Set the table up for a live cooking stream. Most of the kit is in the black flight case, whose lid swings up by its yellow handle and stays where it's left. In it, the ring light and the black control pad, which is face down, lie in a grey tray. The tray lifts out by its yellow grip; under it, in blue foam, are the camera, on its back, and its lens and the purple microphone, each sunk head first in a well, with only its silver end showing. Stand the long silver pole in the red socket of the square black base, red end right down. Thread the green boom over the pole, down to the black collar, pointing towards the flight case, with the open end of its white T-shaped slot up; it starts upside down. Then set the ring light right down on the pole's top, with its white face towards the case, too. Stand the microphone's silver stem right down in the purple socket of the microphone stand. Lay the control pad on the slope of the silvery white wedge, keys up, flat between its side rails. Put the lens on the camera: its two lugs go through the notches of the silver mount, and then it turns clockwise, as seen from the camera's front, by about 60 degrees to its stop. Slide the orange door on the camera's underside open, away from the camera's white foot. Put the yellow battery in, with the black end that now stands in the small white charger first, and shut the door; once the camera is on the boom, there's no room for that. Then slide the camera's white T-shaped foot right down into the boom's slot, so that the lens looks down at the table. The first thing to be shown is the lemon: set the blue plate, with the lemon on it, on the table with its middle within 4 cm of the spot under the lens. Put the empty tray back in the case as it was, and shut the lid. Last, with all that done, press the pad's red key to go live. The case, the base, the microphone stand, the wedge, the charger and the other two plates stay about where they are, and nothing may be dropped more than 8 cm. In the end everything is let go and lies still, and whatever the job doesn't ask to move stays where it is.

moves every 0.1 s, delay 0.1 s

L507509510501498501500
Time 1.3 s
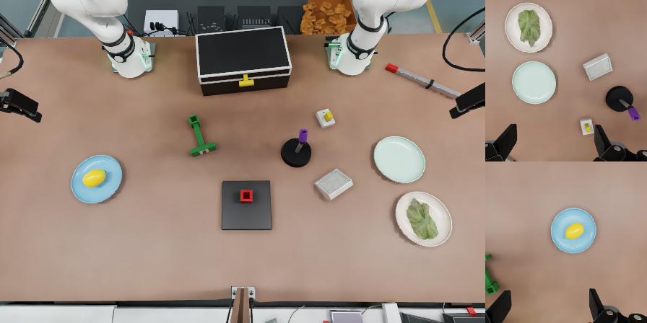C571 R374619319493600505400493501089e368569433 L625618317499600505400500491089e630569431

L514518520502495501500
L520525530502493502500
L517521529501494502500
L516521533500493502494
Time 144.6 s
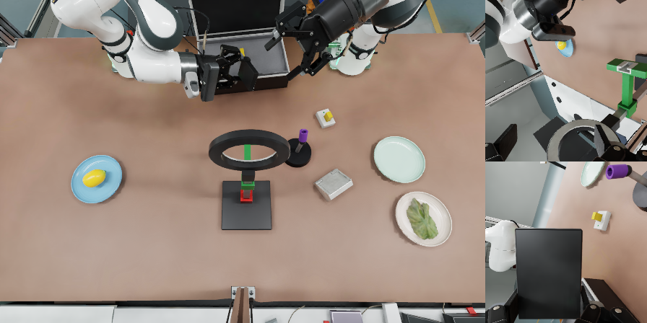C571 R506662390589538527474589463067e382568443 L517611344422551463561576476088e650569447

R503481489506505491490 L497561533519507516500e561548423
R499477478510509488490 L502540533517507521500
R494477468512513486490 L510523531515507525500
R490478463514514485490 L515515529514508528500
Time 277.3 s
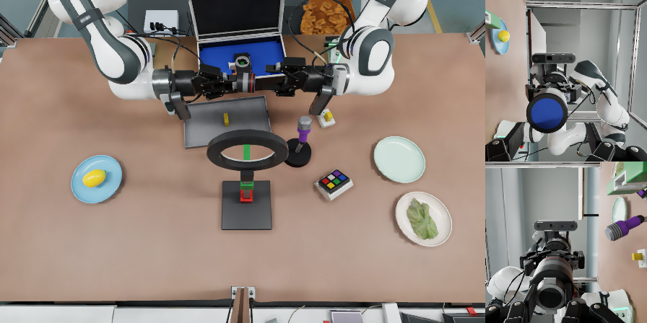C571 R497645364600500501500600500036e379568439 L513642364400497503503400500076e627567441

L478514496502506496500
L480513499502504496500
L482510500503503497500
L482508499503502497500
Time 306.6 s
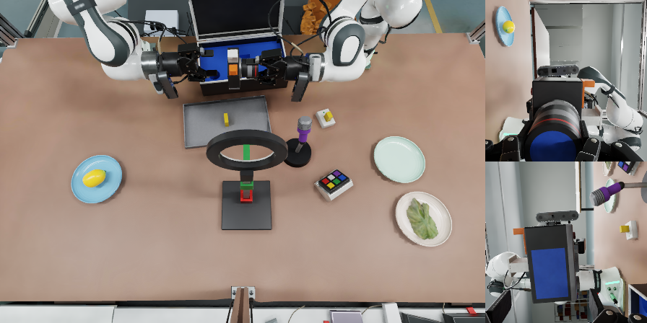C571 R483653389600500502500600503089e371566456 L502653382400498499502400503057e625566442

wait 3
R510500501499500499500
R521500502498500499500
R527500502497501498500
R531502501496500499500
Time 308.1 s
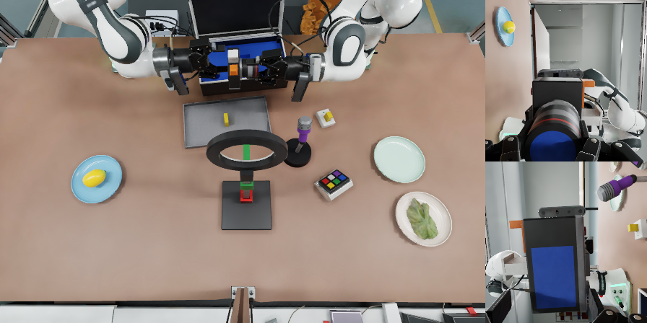C571 R493651391600498502502600502089e374566454 L502653382400498499502400503057e626566442

R520508492
R520508491
R520509490
R520509489
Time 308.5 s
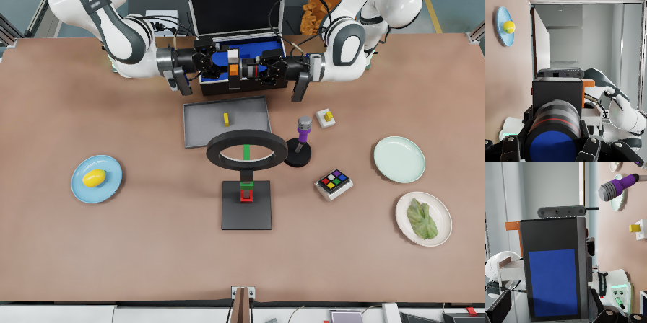C571 R495651390600498502502600502089e375566452 L502653382400498499502400503057e626566442

R520508490
R519508491 L498500502
R518508493 L497499503
R517507494 L496499504
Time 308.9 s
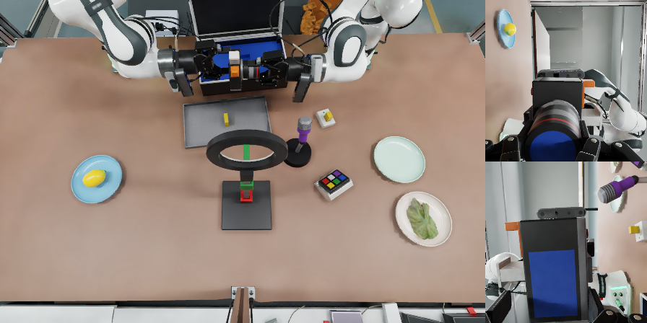C571 R496651389600499502501600502089e375566451 L503653381400498498502400502057e626566442

R517507494 L496499504
R517507494 L496499504
R517507494 L496499504
R517506493 L496498504
R516505493 L496498504
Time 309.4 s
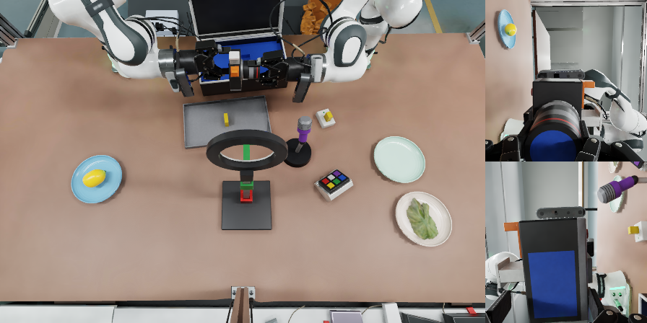C571 R496652390600499502501600501089e375566451 L503654381400499498501400503057e626566442

R515505493 L496497504
R515504493 L496497504
R514504493 L496497504
R514504493 L496497504
R514504493 L496497504
R514504493 L496497504
R514504493 L496497504
R514504493 L496497504
R514504493 L496497504
R514504493 L496497504
R514504493 L496497504
R504504494 L496497504
R494504495 L496497504
R494504495 L496497504
R486504496 L496498504
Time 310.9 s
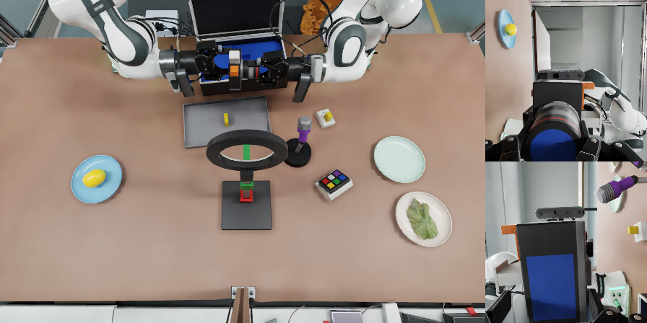C571 R496652390600499502501600501089e376566450 L503654381400499499501400503057e626566442

R481504497 L498499501
R476504497 L502502498
R477502497 L502503497
R476500498 L503503497
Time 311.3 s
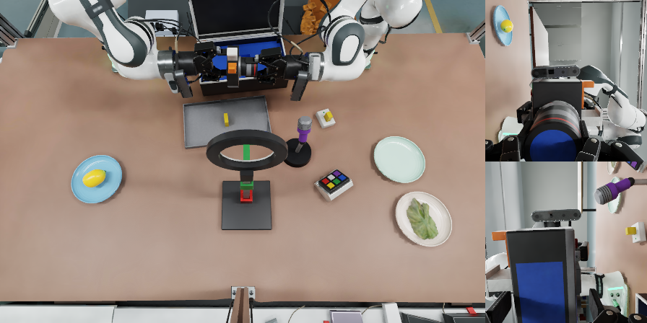C571 R494653389600499501501600501089e375566451 L502652382400498500502400503057e626566442

R477499500 L503503497
R478499503 L503503497
R479499505 L503503497
R480499506 L502503498
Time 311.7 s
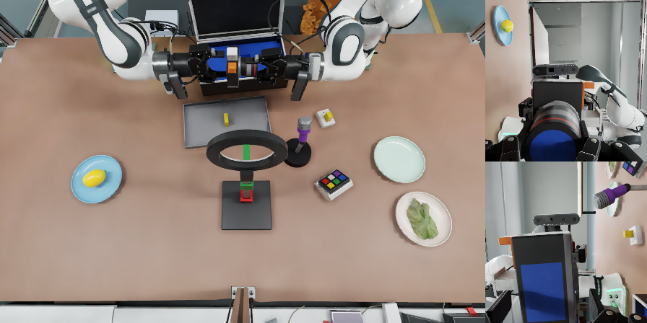C571 R491653388600499500501600501089e374566452 L502652382400498500502400503057e626566442

R480499506 L502503498
R482499506 L501503499
R485499505 L500502500
R488499505
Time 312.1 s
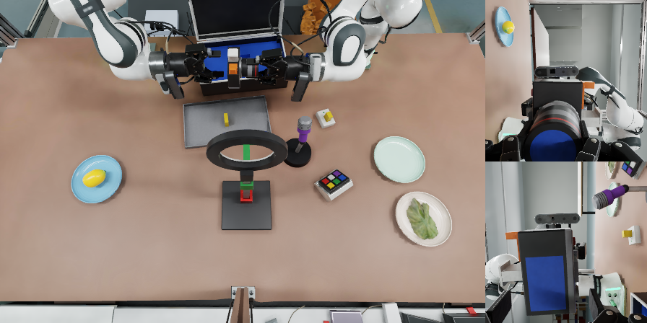C571 R488654388600499499501600500089e373566453 L502653382400498499502400502057e626566442

R489499505
R490499505
R490499505
R491499503
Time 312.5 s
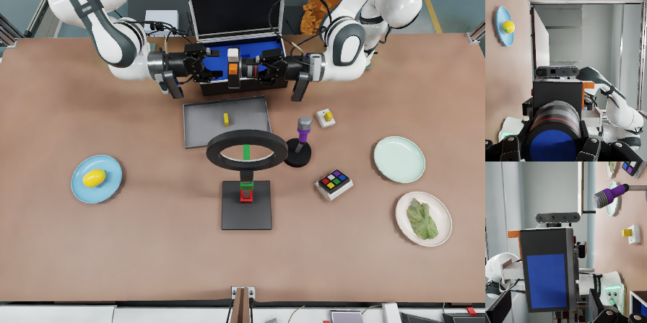C571 R487653389600499500501600500089e373566453 L502653382400498499502400502057e626566442

R494499502
R497499501
hold
hold
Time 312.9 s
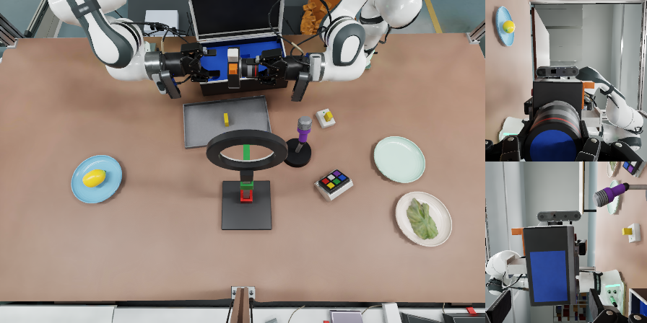C571 R485653389600498501502600500089e372566454 L502653382400498499502400502057e626566442

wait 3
R512499502500503501500
R522499503500505502500
R522499503500505502500
R522500503499504502500
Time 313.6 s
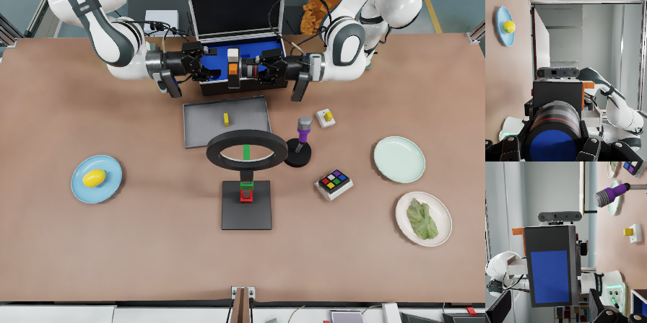C571 R487653390600498500502600501089e372566455 L502653382400498499502400502057e626566442

R519500499499504502500
R519501496499504502500
R519502495499503502500
R521502496499503502500
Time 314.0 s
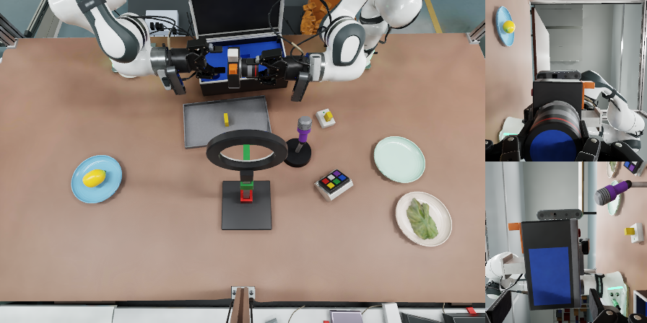C571 R490652391600499499501600501089e373566456 L502653382400498499502400502057e626566442

R522503495499503501500
R523505494499503501500
R523507494
R521509493499502502500
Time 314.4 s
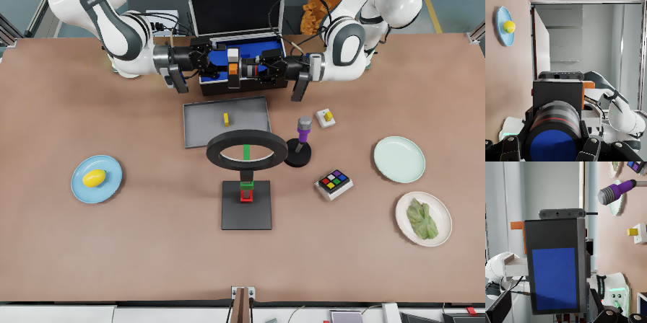C571 R492651391600498499502600500089e373566456 L502653382400498499502400502057e626566442

R521510492499502502500
R522510490499503502500
R523510490499503502500
R523510490499503502500
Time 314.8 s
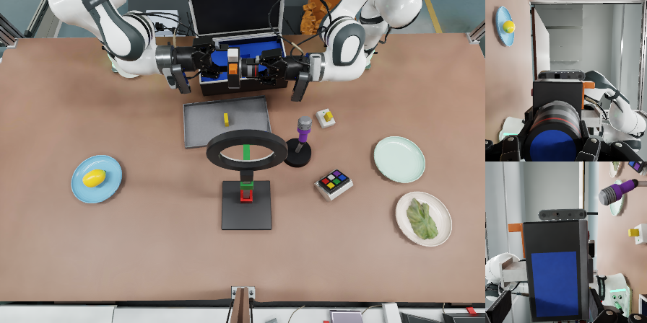C571 R495650391600499499501600500089e374566455 L502653382400498499502400502057e626566442

R520510492
R518509493
R517509494
R517508494 L499499501
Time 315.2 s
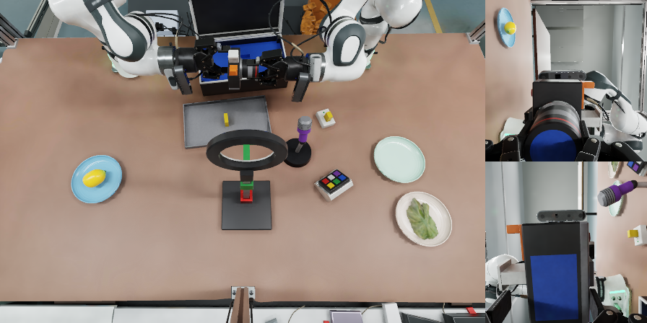C571 R496651390600499498501600500089e375566454 L502653381400499499501400502057e626566442

R517508494 L499499501
R517507495 L498498502
R515505497 L497496504
R513503497 L496495506
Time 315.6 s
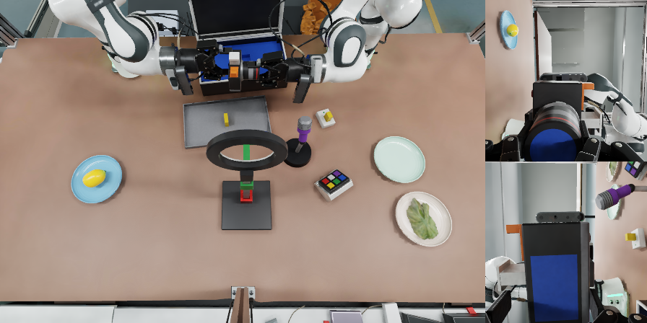C571 R497652389600501497499600499089e375566453 L503655380400500498500400502057e625566442

R511502497 L495494507
R511502497 L495493507
R511501497 L495493508
R511501497 L495493508
R511501497 L495493508
R511501497 L495493508
R511501497 L495493508
R511501497 L495493508
R510501497 L495493508
R510501497 L495493508
R507502498 L495493508
R504503499 L495493508
R501503500 L495493508
R498504500 L495493508
R497504501 L495493508
R494504502 L495493508
R491505502 L495493507
R490504502 L495493507
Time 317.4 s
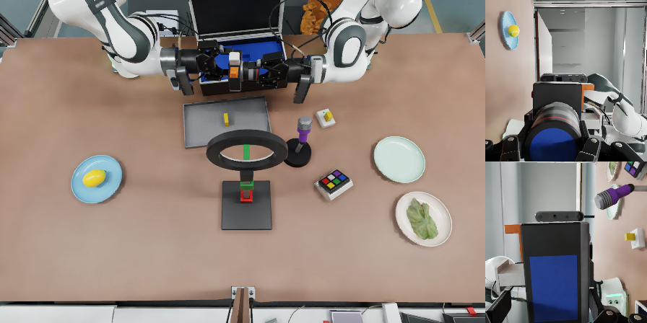C571 R497653389600501497499600499089e376566452 L503655380400500498500400502057e625566442

R491503502 L496494506
R492501501 L501499501
R491501501 L506503497
R491501501 L507504497
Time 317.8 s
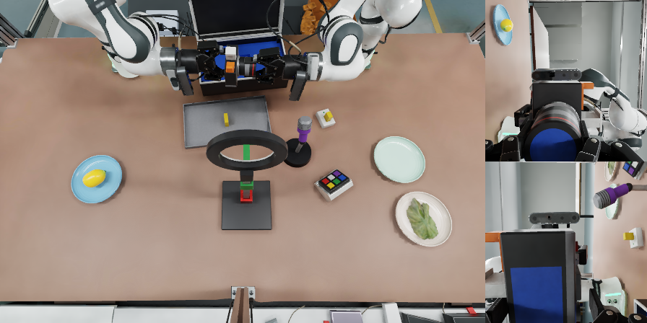C571 R497654390600501497499600499089e376566452 L500652382400498500502400503057e625566442

R491501501 L507504497
R492501500 L507504497
R493499500 L506503498
R495498501 L505501499
R497497501 L503500499
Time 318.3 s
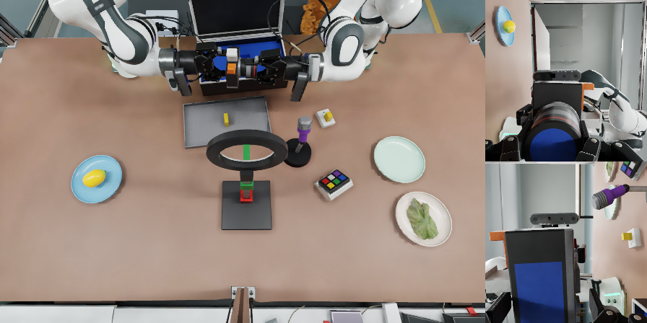C571 R495655389600501496499600500089e375566452 L502654382400499499501400502057e625566442

R499497501 L502498500
R499497501 L501498500
R500498501 L501498500
L501498500
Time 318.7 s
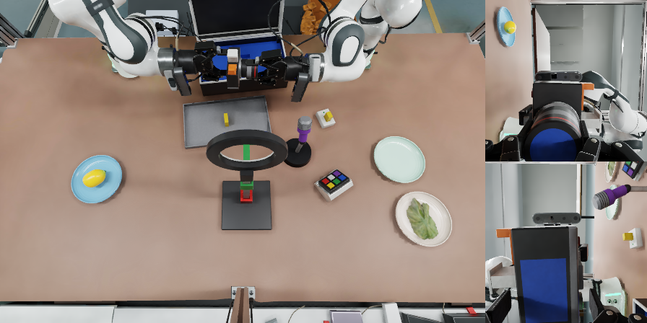C571 R495654390600500496500600499089e375566453 L502654382400499499501400502057e625566442

hold
hold
hold
hold
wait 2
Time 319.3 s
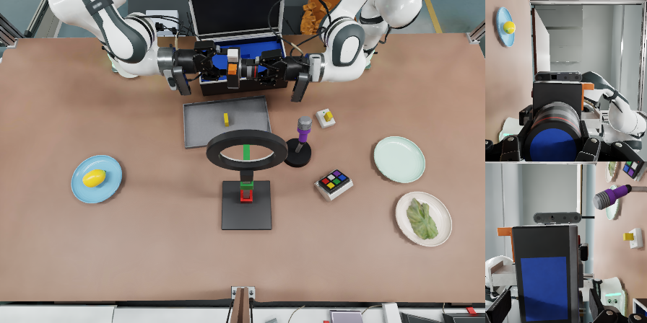C571 R495654390600500496500600499089e375566453 L502653381400498499502400502057e625566442

hold
hold
hold
hold
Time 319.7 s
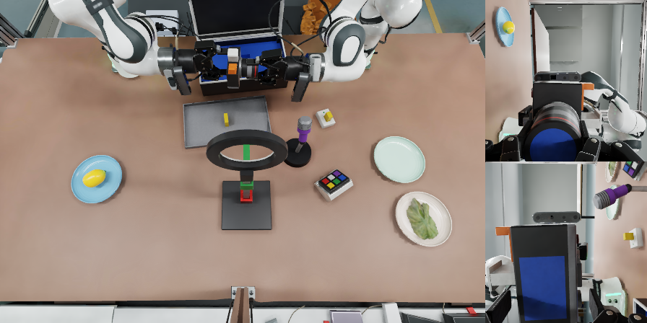C571 R495654390600500496500600499089e375566453 L502653381400498499502400503057e626566442

R502501499501501499500
R504502499501502499500
R507503500
R508504500501502499500
R509505499
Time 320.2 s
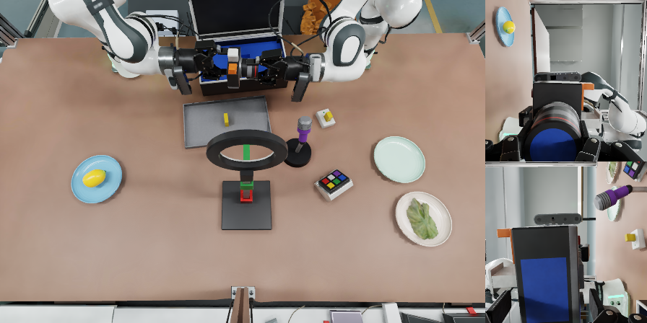C571 R496653390600499494501600500089e375566453 L502653382400498499502400503057e626566442

R510506499
R511506498
R513505496
R515503495
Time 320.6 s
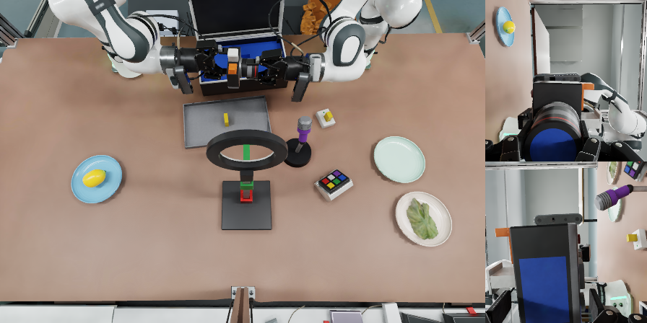C571 R496653390600498493502600501089e376566453 L502653382400498499502400503057e626566442

R516502494
R515502494
R513504495
R511505495
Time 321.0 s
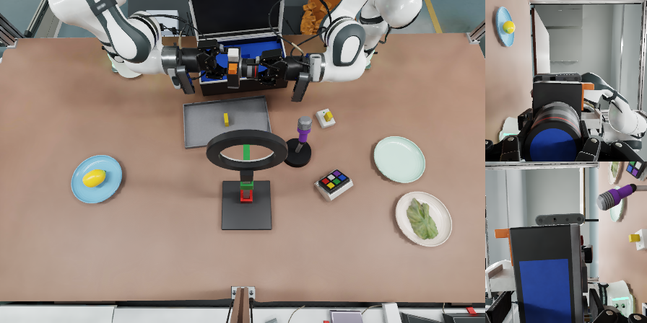C571 R498652390600497493503600501089e376566453 L502653381400498499502400503057e626566442

R510505495
R510505496
R510505496
R509504497
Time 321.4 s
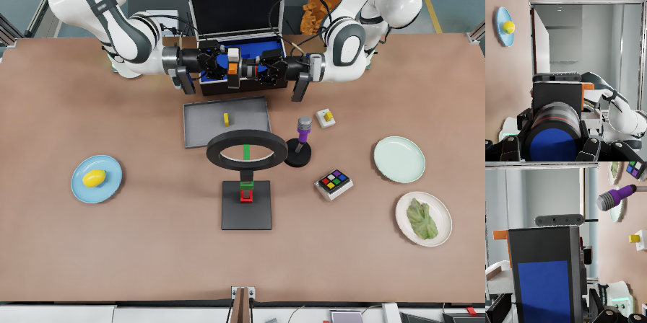C571 R499653389600498493502600501089e377566452 L502653382400498499502400503057e626566442

R507504498
R504503499
R501502499
R498500499
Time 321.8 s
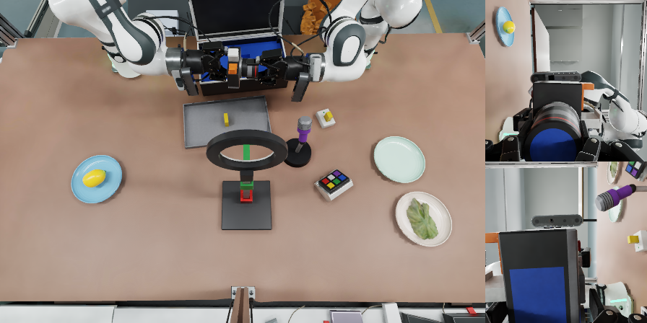C571 R501654389600499494501600500089e378567450 L502653382400498499502400502057e626566442

R497499499
R497498499
R497498499
R497498499
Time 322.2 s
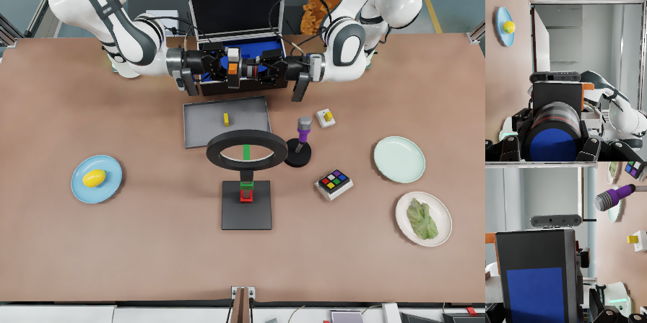C571 R501654389600499494501600500089e378567449 L502653382400498499502400502057e626566442

R497498499
R497498500
R497498500
R497498500
R497498500500500500460
R497498500500500500460
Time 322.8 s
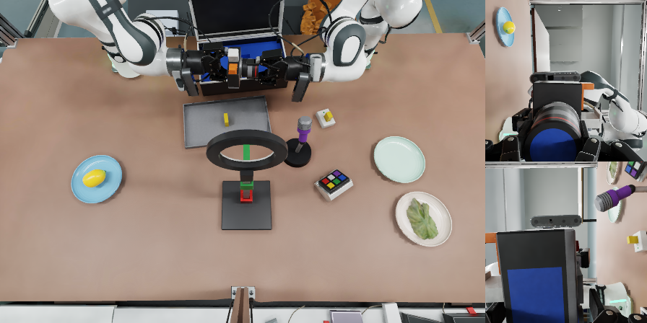C571 R501654388600499493501600500088e378567449 L502653381400498499502400502057e626566442

R498498500500500500460
R498500502500500500460 L498499502
R498500502500500500460
R499500501500500500460
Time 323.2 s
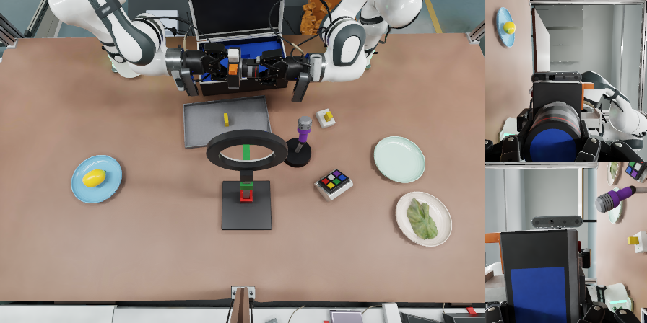C571 R501654388600499493501600500073e378567450 L502653381400499499501400503057e626566442

hold
hold
hold
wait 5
L500500500500500500518
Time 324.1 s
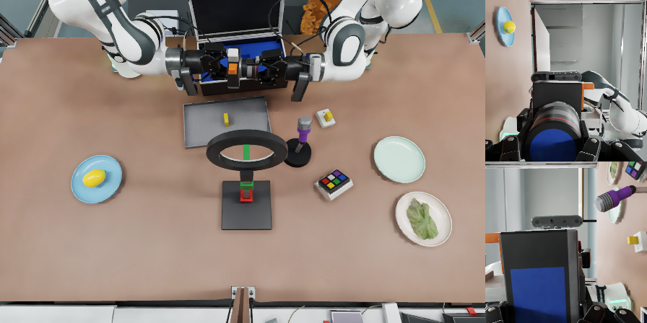C571 R501654389600499493501600500073e378567450 L502653382400499499501400503057e626566442

L500500500500500500518
L500500500500500500518
L500501499500500500514
R502496500 L502505497
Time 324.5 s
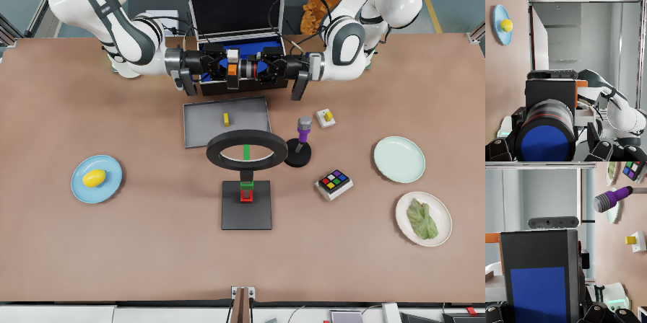C571 R500655388600500493500600500073e378567450 L502652383400497500503400503075e626566442

R502496500 L502506497
R502496500 L502506497
R502496500 L502506497
R502496500 L502506497
R502496501 L502506497
R502496501 L502505498
R502497501 L501505499
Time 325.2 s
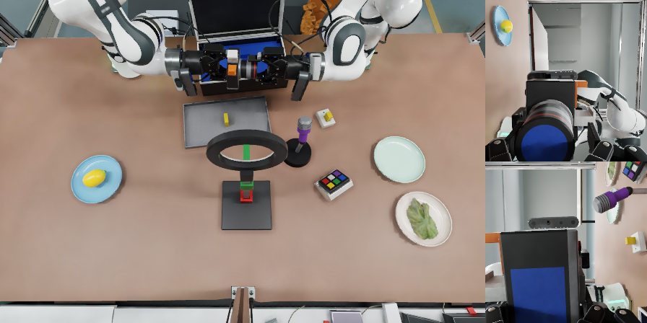C571 R500655388600500493500600500073e378567450 L502652382400497499503400503075e626566442

R502497501 L500504500
R502497501 L499504501
R502497501 L499504501
R502498501 L499504501
R501498500 L499503501
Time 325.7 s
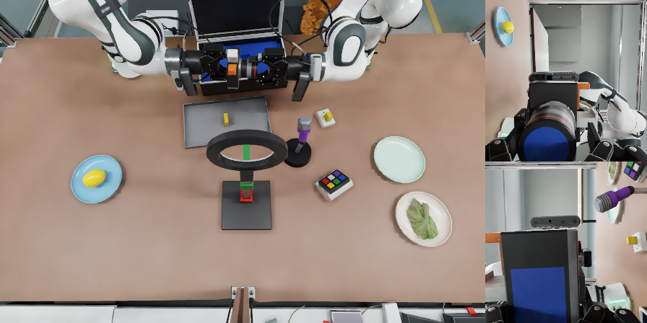C571 R500654388600499493501600500073e378567450 L502653381400498499502400502075e626566442

L499502501
hold
hold
hold
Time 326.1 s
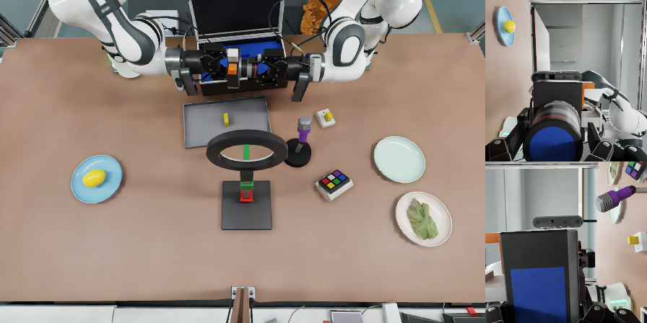C571 R500654389600499493501600500073e378567450 L502653382400498499502400502075e626566442

hold
L514499500
L529499500
L544499500
L542495501
L546484504
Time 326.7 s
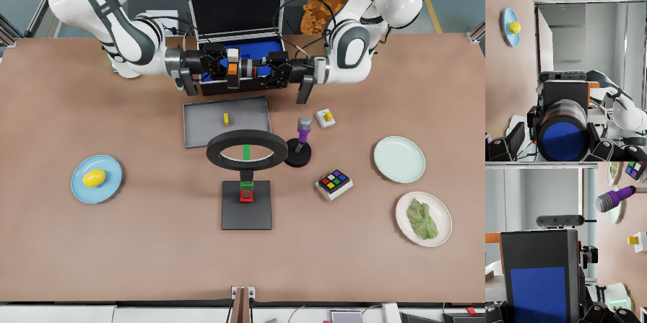C571 R500654388600499493501600500073e378567450 L508656381400501500499400503075e628566442

L548477506501499502500
L550472507
L539469505501499494494
L528467505501499488494
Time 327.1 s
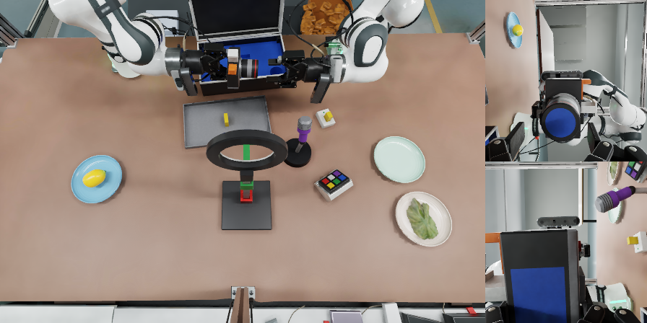C571 R500654388600499493501600500073e378567450 L521654380400503500497400503075e642567446

L514467504500499482487
L505467504499499479492
L500469500499498477486e523507535
L497472496499498476493e508503530
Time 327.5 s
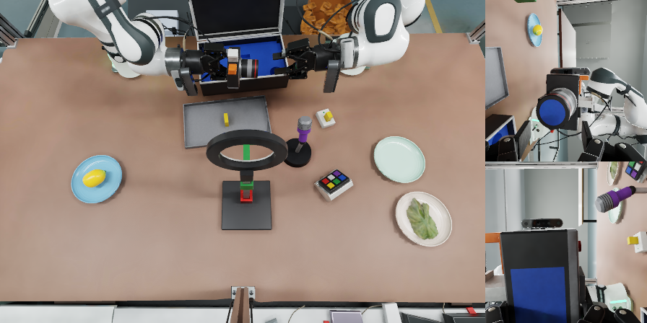C571 R500654388600499493501600500073e378567450 L523648382403522501478403504062e654569454

L496476494499497475487
L496479492499497474493
L496481492499497474487
L496481491499496474493
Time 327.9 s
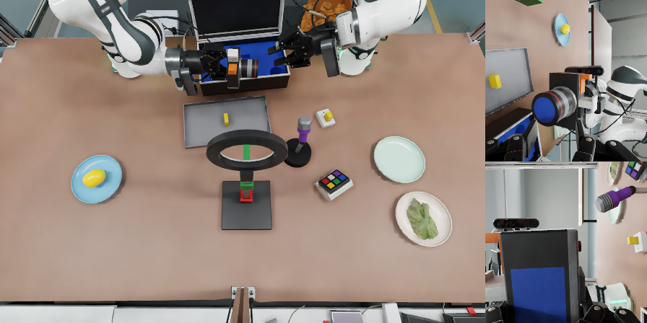C571 R500654388600499493501600500073e378567450 L521642382413548502452413505048e655570461

L495483490499496474487
L494485491500497473493
L492487491501498473486
L492488489501498472493
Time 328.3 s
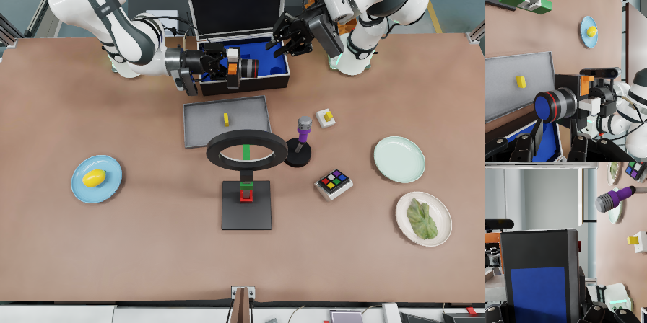C571 R500654388600499493501600500073e378567450 L520635382429570498430429507035e649569466

L491489488501498472487
L490488488501497471493
L489487488502497471487
L489486489502497471493
